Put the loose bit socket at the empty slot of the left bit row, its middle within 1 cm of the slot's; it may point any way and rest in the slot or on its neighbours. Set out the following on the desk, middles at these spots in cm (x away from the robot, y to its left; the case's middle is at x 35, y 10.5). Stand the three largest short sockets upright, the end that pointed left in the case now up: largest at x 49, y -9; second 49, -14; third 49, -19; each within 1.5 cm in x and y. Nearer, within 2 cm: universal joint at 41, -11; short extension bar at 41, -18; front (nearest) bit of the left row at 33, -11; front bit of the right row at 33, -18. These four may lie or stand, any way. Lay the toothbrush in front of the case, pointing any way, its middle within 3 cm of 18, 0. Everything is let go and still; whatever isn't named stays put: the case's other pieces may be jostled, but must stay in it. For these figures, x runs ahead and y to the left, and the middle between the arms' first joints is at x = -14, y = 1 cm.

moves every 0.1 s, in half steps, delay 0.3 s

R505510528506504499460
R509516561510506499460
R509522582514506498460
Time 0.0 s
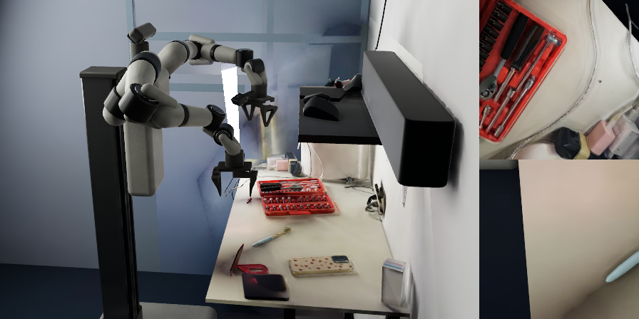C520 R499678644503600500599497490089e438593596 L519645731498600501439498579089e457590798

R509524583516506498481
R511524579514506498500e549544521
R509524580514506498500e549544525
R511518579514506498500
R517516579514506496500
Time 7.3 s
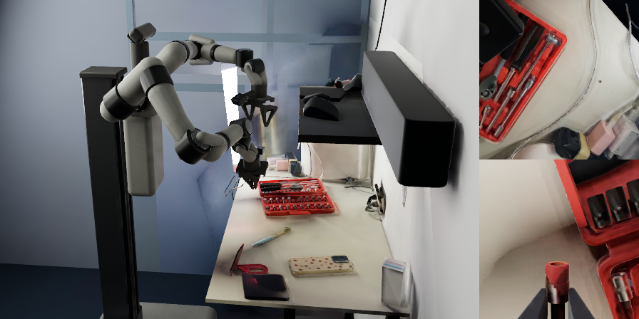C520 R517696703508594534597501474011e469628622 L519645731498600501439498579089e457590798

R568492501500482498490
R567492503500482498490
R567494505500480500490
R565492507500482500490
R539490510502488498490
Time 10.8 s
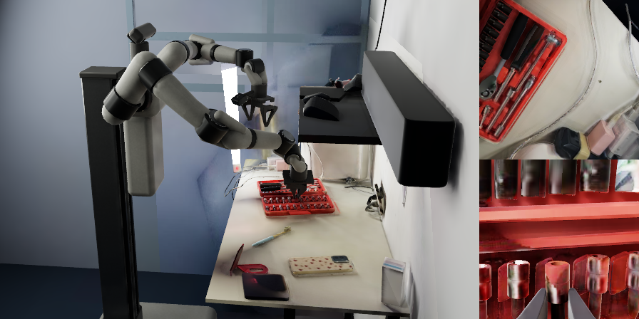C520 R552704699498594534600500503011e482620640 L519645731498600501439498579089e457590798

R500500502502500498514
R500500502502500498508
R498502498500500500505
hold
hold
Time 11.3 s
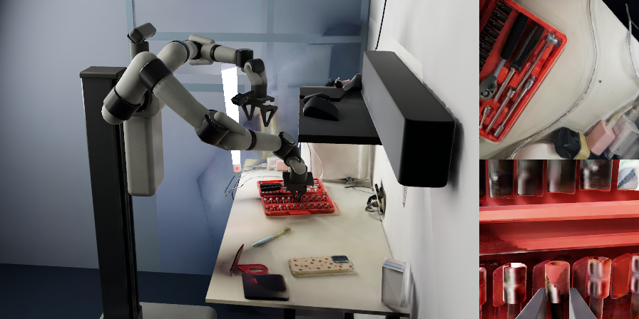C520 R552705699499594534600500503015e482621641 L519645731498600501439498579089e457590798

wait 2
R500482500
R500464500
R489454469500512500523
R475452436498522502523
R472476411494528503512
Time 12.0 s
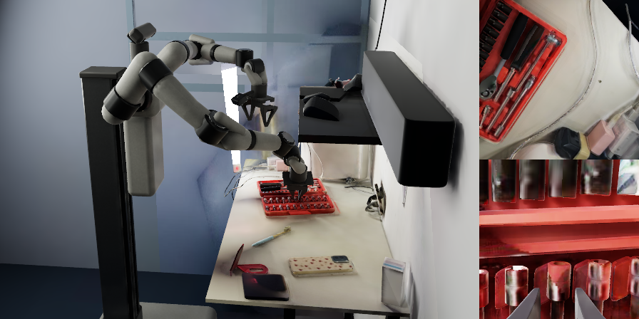C520 R552704700499594534600500503018e481621639 L519645731498600501439498579089e457590798

R476494408492530501500
R474500424494526501500
R471498435498524502500
R470498431498526502500
R470502427496528502500
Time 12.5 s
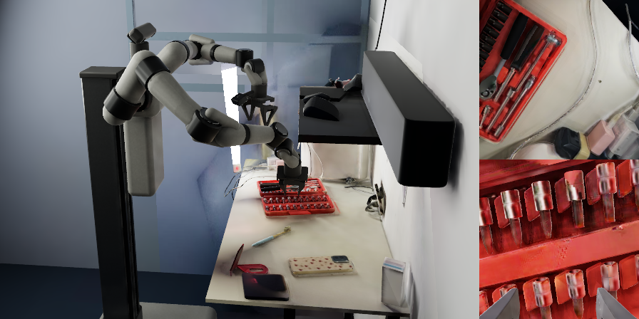C520 R546695686505595532599500484040e476615625 L519645731498600501439498579089e457590798

R472500427496528502500
R470500429498526502500
R472500431496524502500
R470502429496526502500
R470498431498528500500
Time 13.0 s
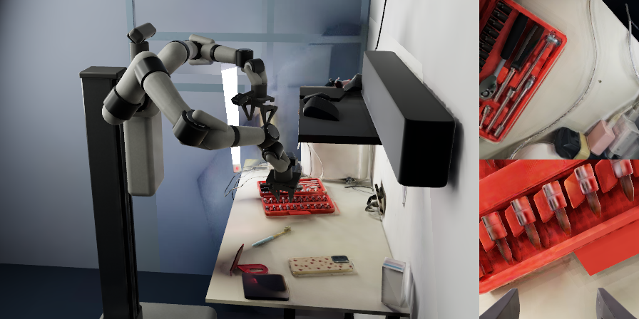C520 R539694670511595529593501463040e468614614 L519645731498600501439498579089e457590798

R468500431496526502500
R468502427496526504500
R468500429496526502500
R468500433496526502500
R467502435496524502500
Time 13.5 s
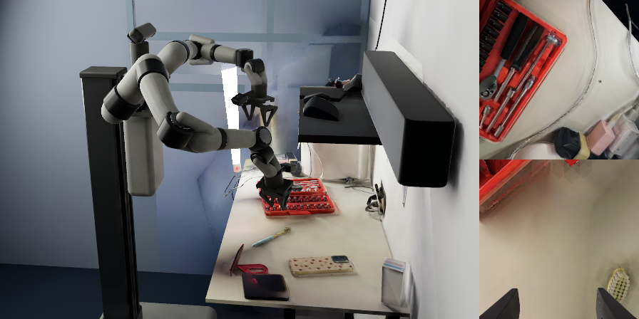C520 R532693654516596524582500443040e458612605 L519645731498600501439498579089e457590798

R471502441498522502500
R474502449498518502500
R479502458498516502500
R485500473498510502500e483504490
R492508483498506500500
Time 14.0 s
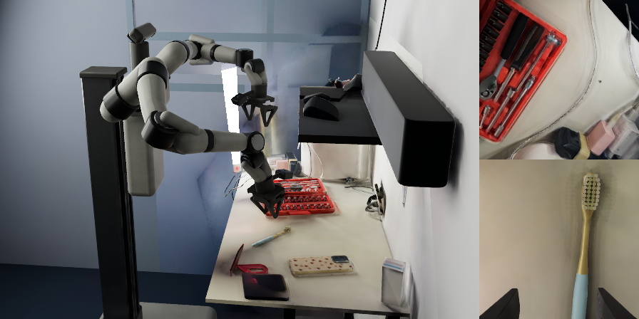C520 R526693639520596519569500428040e450610598 L519645731498600501439498579089e457590798

R493520489
R491524491498504502500
R495518490
R497514492500504500500
R497514492
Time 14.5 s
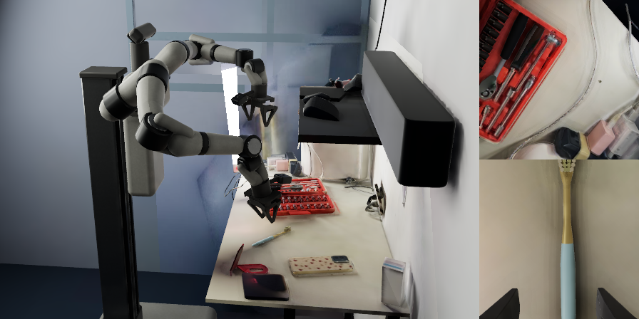C520 R524694634521596516564499423040e447611597 L519645731498600501439498579089e457590798

R497516492
R497514488498504502500
R497510490
R499506494
R500504496
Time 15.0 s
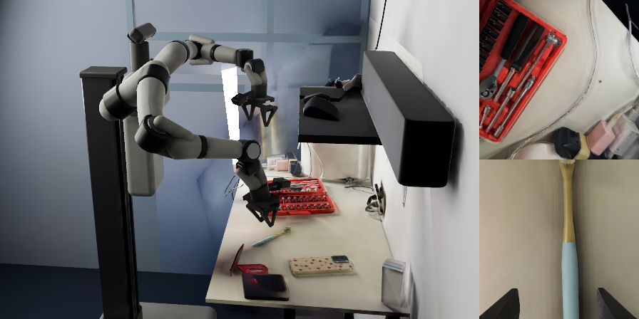C520 R523697634521596516563500422040e446613596 L519645731498600501439498579089e457590798

R500504496
R500504498
R500504498
R500504498
hold
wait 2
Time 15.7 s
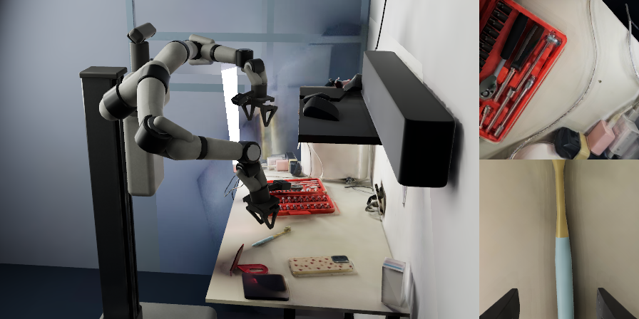C520 R523698632521597516562499421040e446613597 L519645731498600501439498579089e457590798

R508508503500496500500
R517518504500490500500
R515524508502492500500
R509528511
R507528511
R505530510
R503524510
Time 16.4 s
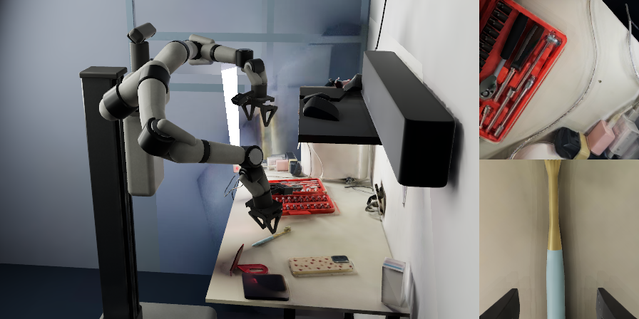C520 R525702632520597516565499424040e448615598 L519645731498600501439498579089e457590798

R503516510
R501512508
R503512506
R500508504
R498504504
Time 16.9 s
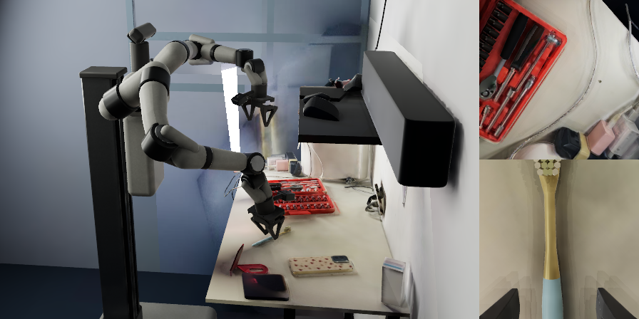C520 R527707633520597516564499424040e450619600 L519645731498600501439498579089e457590798

R498502504502498500460
R498500504500498500460
R498502502500500500475
R498500502500500500491
R498500504500500500491
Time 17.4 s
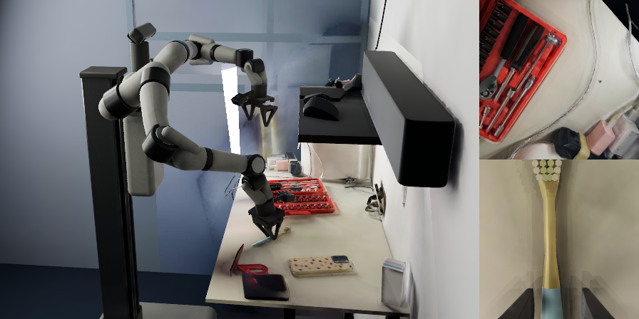C520 R527708634520597516565499424017e450620600 L519645731498600501439498579089e457590798

R500500502500500500491
R498482502
R496466502
R488440521500490500491
R488420538500480498491
R482444558500474498491
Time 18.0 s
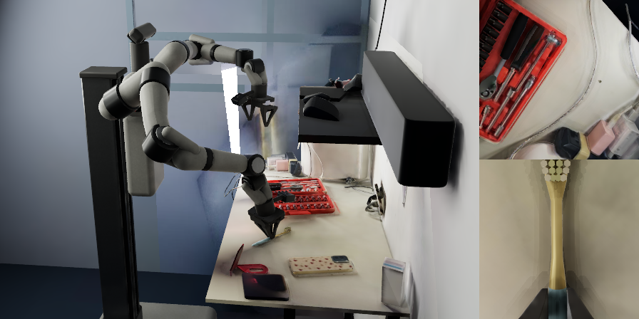C520 R526708634519597517564500424010e450620600 L519645731498600501439498579089e457590798

R475482563500472498491
R468502560500474502491
R471500570502472502491
R480492575502470498491
R484490570502472498491
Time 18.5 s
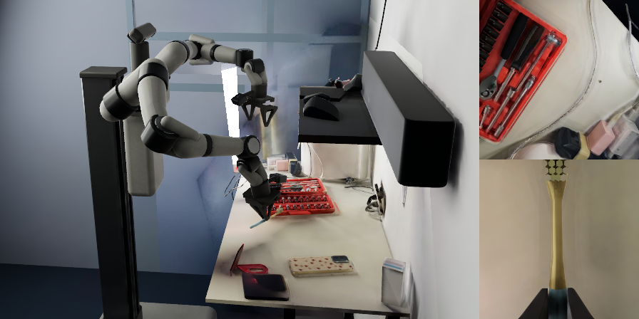C520 R521698645516597519577499436010e450613599 L519645731498600501439498579089e457590798

R480494571502472500491
R478494573502470498491
R480492573502472498491
R478494575502472498491
R478494573502470498491
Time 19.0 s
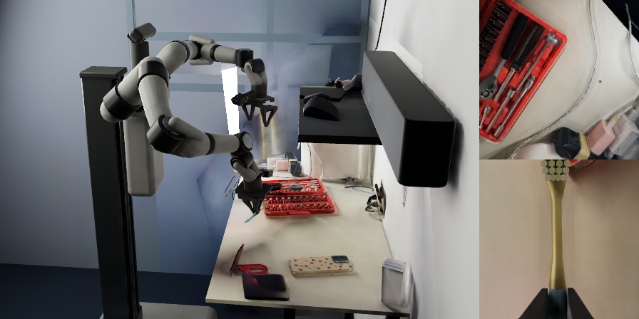C520 R515699661511597521590500455010e454615602 L519645731498600501439498579089e457590798

R476494571504470500491
R484506558504476500491
R490516541502484498491
R489524531500488500491
R492520523500490500491
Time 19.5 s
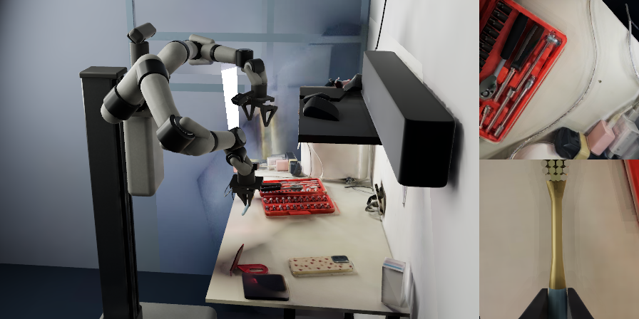C520 R509700677505597525598500478010e459616607 L519645731498600501439498579089e457590798

R492516521500492500491
R492512517500494502491
R495512509
R498512502
R496514502
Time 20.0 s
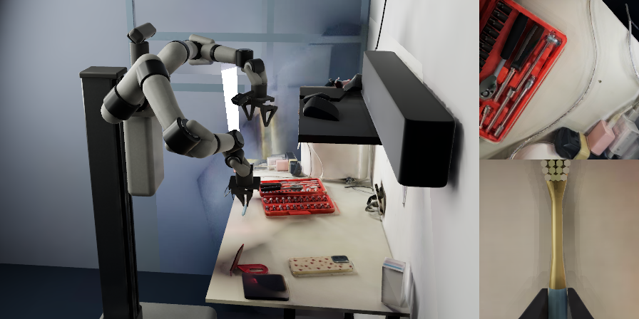C520 R507704684504597525599499487010e462619611 L519645731498600501439498579089e457590798

R496514502
R496512504
R498510502
R498506502
R498504502
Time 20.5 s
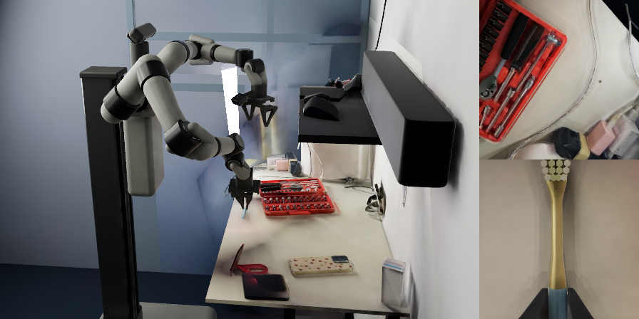C520 R507708685503597525599500487010e463620612 L519645731498600501439498579089e457590798

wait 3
R498502500502498500530 L500476500
R498502500502498500530 L500454500
R500478498500500500523 L504438502
R502454496 L504436504e489454489
R527434507500504496489 L500440502e487452487
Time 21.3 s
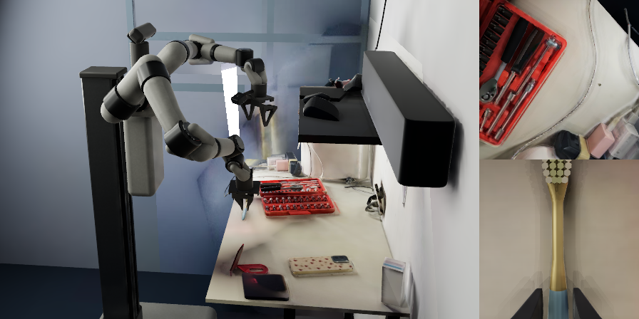C520 R507709686503597526599500489025e463621612 L518643730497600500439498579089e457589798

R557422520501506492489 L504434500
R570446531501506492494 L504456498
R565476539503506494500 L502486500
R562494535501508494500 Le493480491
R536498520 Le491476489
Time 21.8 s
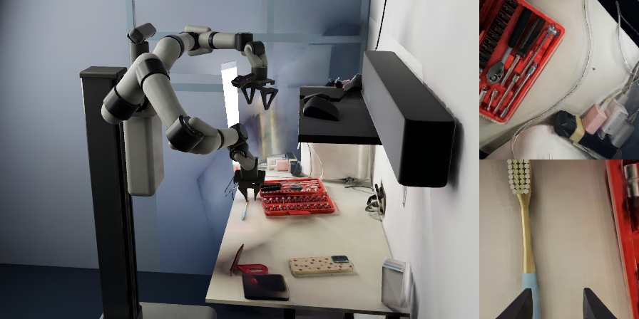C520 R514697687508596526599496485026e465617613 L519628731498600501438498578089e455580796

R543494525503504494500 L504490496
R559492528503506492500 L507486493
R572492532501508490500 L502496496
R543490529503502494500 Le495484492
R541490530503502494500 Le493482491
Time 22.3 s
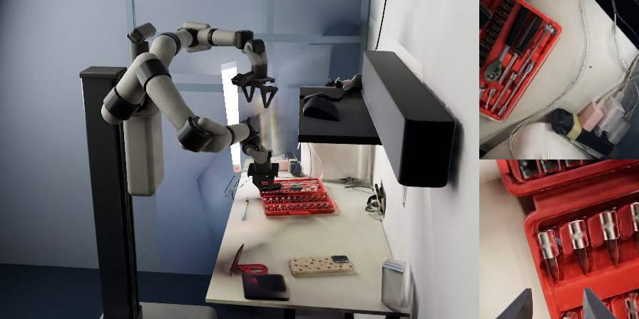C520 R527696694513596526598492480026e471620621 L519628732497600502438497578089e454577795

R557494528501506494500 L506492497
R570490535503508492500 L505490493
R542488534504502496500 L502498496
R540492530504502496500 L502498498
R557494528503506494500 L502498496e495484490
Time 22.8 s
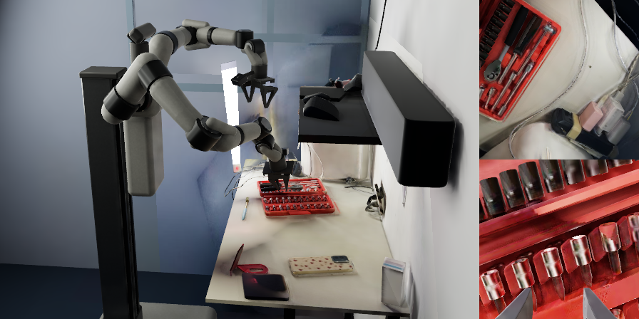C520 R542695700521594526596485474026e477622630 L518628732497600502438497578089e453575794

R570490535503508492500 L502498496e495482490
R542488534503502494500 L506492495
R536490534504502496500 L505490493
R547494529504504496500 L502496496
R549494529503504494500 L502496496
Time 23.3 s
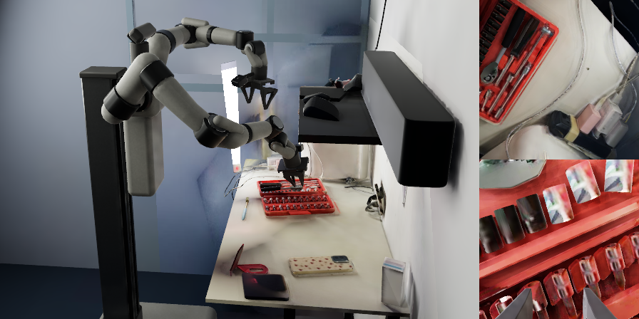C520 R556694706528592526593480469026e481623641 L518629732497600502438496578089e452573793

R536492530504502496500 L502496496
R524494521 L502496496e495486492
R518504514502502498500 L502496496e495484490
R513510511 L502496498
R511512511 L504494496
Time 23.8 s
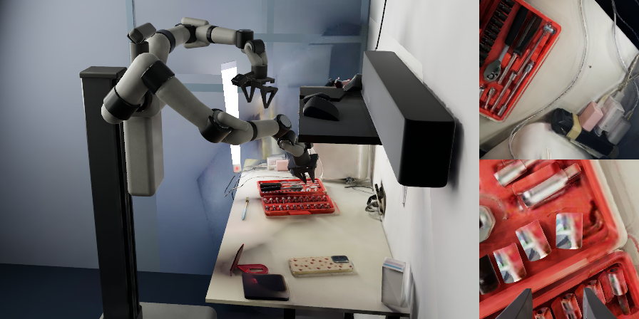C520 R566694712533591526591477466026e484623651 L519628732497600502438497578089e452573793

R511508509
R509504507
R509504507
R509506505
R507506505e499510510 Le495488492
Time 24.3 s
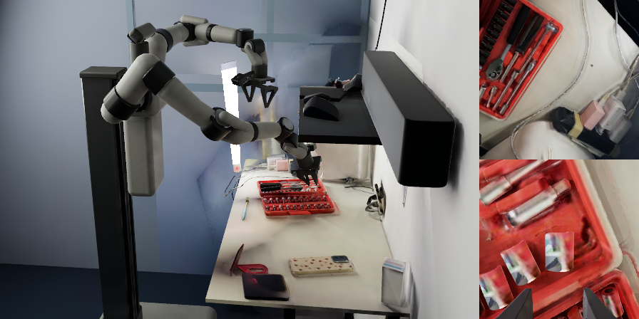C520 R569697713534590526591476465026e485624657 L519628731498600502438497579089e451571791

R505504508 Le495486490
R501502506 L500496500
R499498506 L502496496
R500496504 L500500498
R500496504
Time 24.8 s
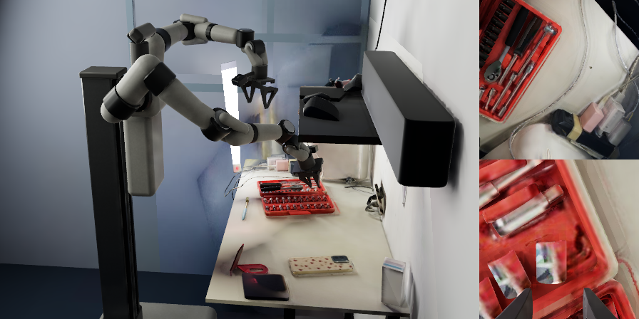C520 R571699714534590526591476465026e485625659 L519628731497600501438497579089e451569791

R500496502
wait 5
R504502502
R506506503
R505510506
R501508508
R503508508
R505508506
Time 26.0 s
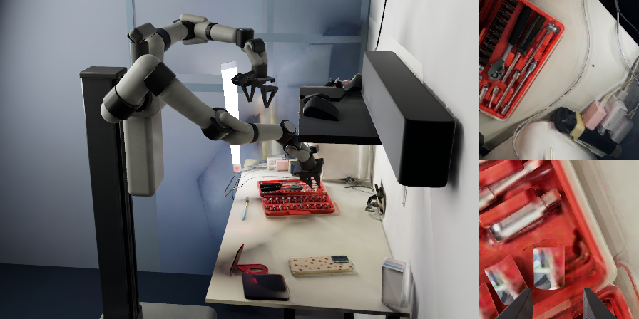C520 R571699714534590526591476465026e485624661 L519628731498600501438498579089e451569790

R503510506500498498500
R501508508
R503508506
R505508506
R505508506
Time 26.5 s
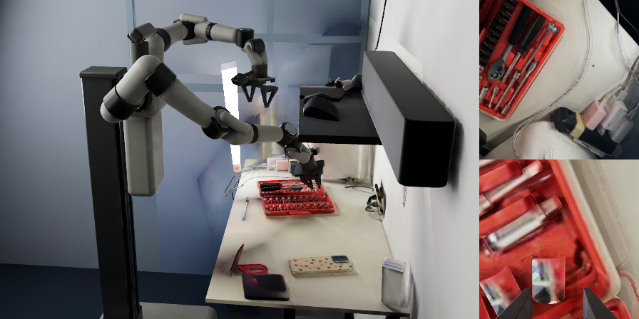C520 R572701715534590527591476466026e485624664 L519628731498600501438498579089e451569790

R503508506
R503508506
R501508508
R501510508
R501510508
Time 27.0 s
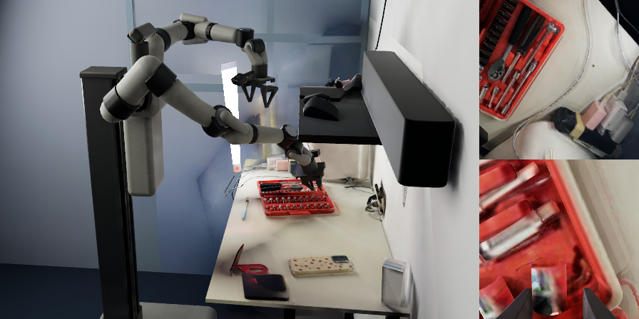C520 R573703716535590527591475466026e485624667 L519628731498600501438498579089e451569790

R501510508
R499508506
R494506505
R496504500
hold
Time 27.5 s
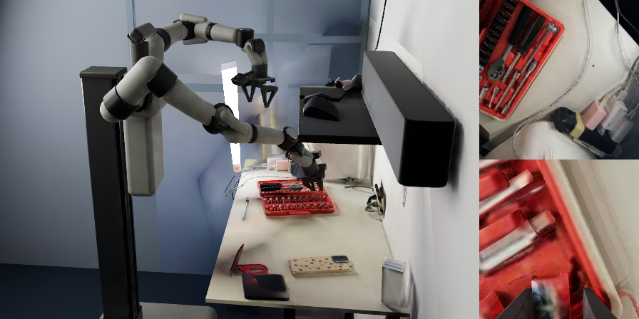C520 R575705717535590527590475466026e485623670 L519628731498600501438498579089e451569790

hold
hold
R500500500500500500473
R500500500500500500473
R500500500500500502487
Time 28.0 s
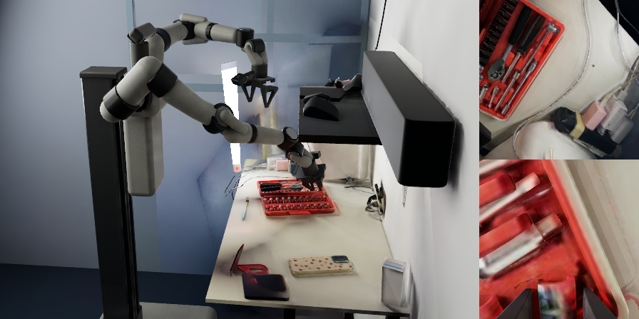C520 R574705717535590527591475466026e485623671 L519628731498600501438498579089e451569790

R496500500500498502495
R496502498500500500485
R498502500500500500484
R503504490498502500484
R501502494498500498484
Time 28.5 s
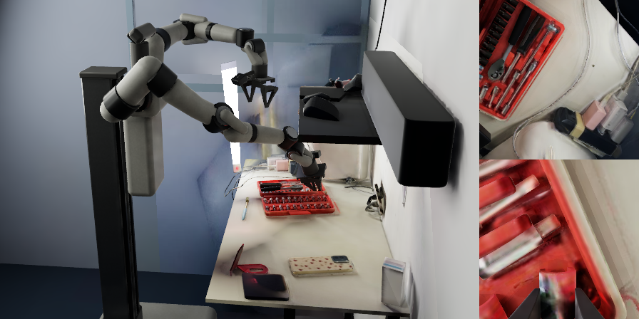C520 R574705718534590528591476466017e485623671 L519628731498600501438498579089e451569790

R500490498
R504476498
R501448476
R498418466500502500490
R497440438500502500490
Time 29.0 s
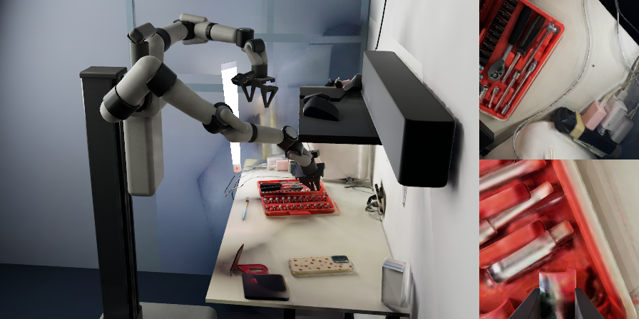C520 R573705718533590528591477467017e485622669 L519628731498600501438498579089e451569790

R493478414498502502490
R477510404497500508490
R484510431497500506490
R487500439498500504490
R480494446503498506490
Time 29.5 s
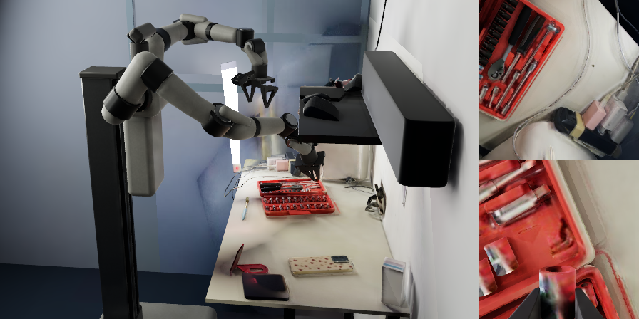C520 R570692709531590530592479467017e485619653 L519628731498600501438498579089e451569790

R476496430503498506490
R487504435
R485504437498500504490
R476498446503496506490
R475496434503496508490
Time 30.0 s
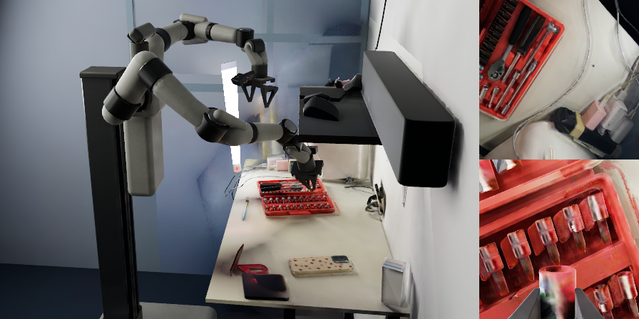C520 R565694693526592530593485467017e482619638 L519628731498600501438498579089e451569790

R487500437
R485500441500500504490e480498460
R476498446503496506490e475498454
R474500432503498506490
R483506437
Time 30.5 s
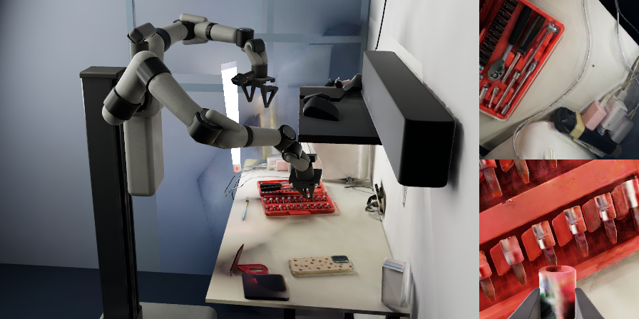C520 R560694679520593532594490468017e477617627 L519628731498600501438498579089e451569790

R482504442500500504490
R476500448505496506490
R473502435503498508490
R481504440499502506490
R487522459
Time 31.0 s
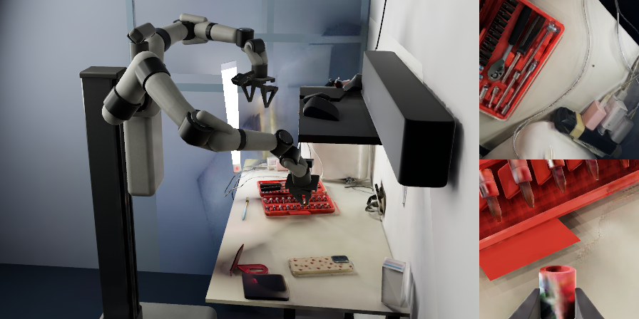C520 R555694666516593534595495470017e472615618 L519628731498600501438498579089e451569790

R491534475502496502490
R489542471
R490538465
R495524476500502502490
R500520482
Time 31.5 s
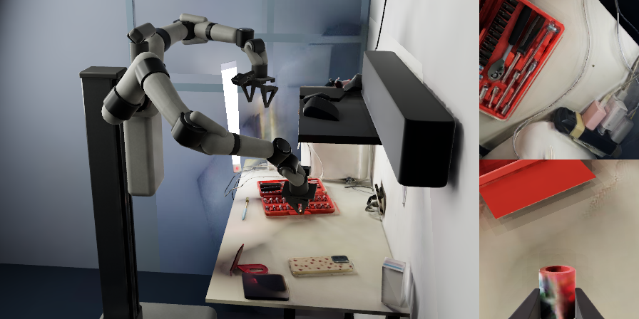C520 R551699656512593536596499472017e468615613 L519628731498600501438498579089e451569790

R503520488
R500518496
R502514502
R504510504
R504506502
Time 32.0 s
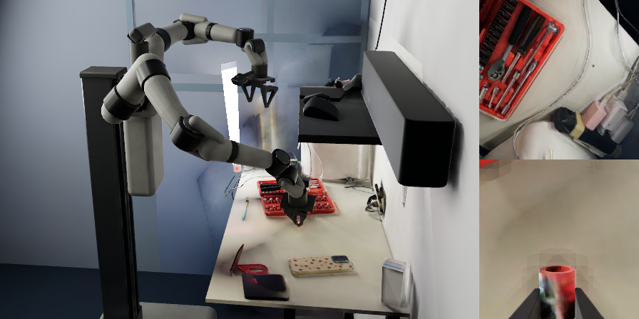C520 R549705650511593535596500471017e467617613 L519628731498600501438498579089e451569790

R504502500
R504500500500498498518
R504500500500500498518
R504500500500500498515
hold
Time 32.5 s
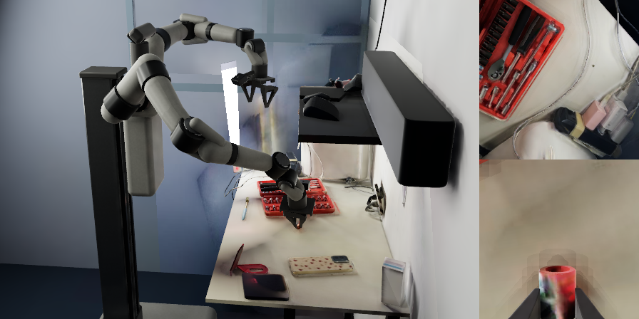C520 R549707651510593536596501471018e467619614 L519628731498600501438498579089e451569790

hold
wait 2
R502502500484500504500
R500504498471500509500
R501498506465498510500
R505492510465498508500
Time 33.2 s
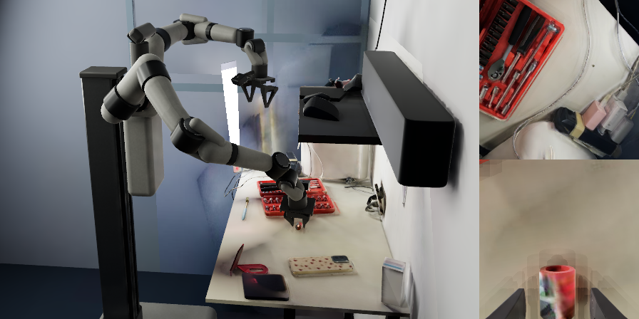C520 R549707650510594534596500471033e468618614 L519628731498600501438498579089e451569790

R502494504465500510500
R500498504465500512500
R500498504465498510500
R503496508465498510500
R501496508465500510500
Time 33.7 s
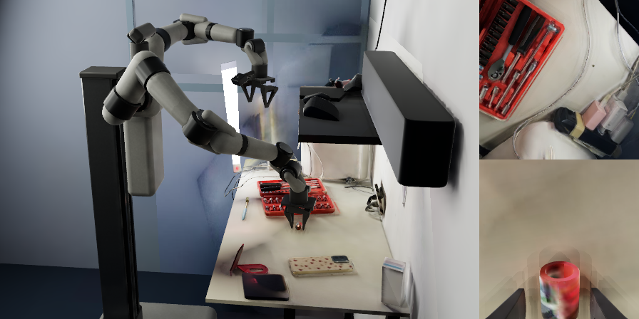C520 R549709649501600504596500471033e475616625 L519628731498600501438498579089e451569790

R501496508465500510500
R501496510481498506500
R501496510
hold
R497498494
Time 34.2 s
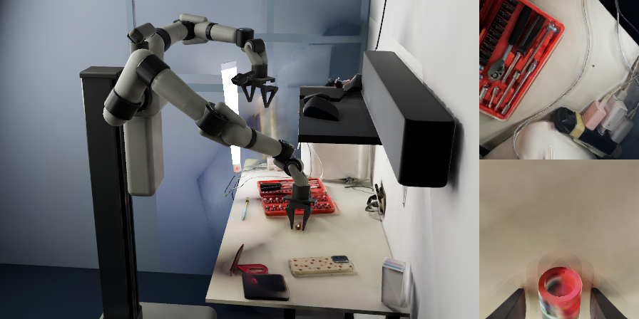C520 R548709649492596474596500471033e482615640 L519628731498600501438498579089e451569790

R497498494
R497498494
R497498492
R497498492
R499498492
R497498494
R498498496
R500498496
R499498494
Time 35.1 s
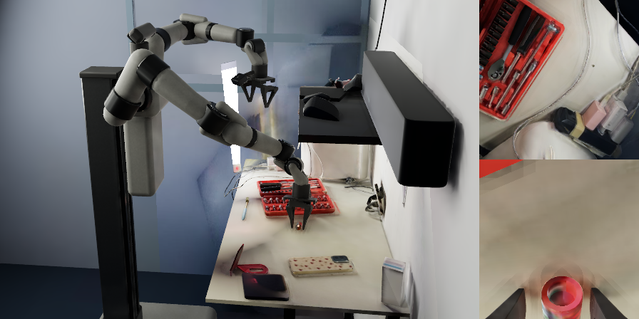C520 R549709650492596473596500472033e483615642 L519628731498600501438498579089e451569790

R498498496
hold
R498498496
R497498494
R499498494
R500498496
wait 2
R500498502
R501498506
R501498506
R501498506
R500500504500502500466
R500498502500502500466
R500500502500500500481
R500500502498500500483
